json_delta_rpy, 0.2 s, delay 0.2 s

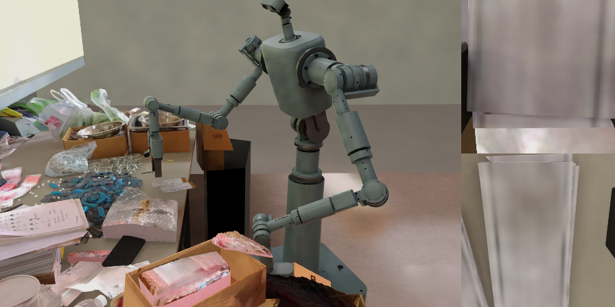R 594 -246 64, 0 0 -100, -2 -100 0, 69. L 344 511 -153, -24 -16 -96, -87 48 14, 57. Base. Head -6 55. Camera 873 1602 821, -30 -89 -34, -95 32 0

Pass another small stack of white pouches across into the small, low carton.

{"right": {"grip": 0.77}, "left": {"grip": 0.82}}
